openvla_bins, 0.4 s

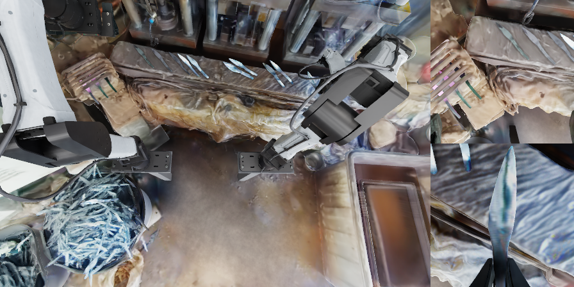R 375 -195 681, -16 1 99, 93 -33 15, 11. L -301 -286 472, -6 -23 97, 100 0 7, 98. Camera 1216, 5 -28 -96

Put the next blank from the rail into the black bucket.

128 127 127 128 129 127 0 128 128 128 128 128 128 255
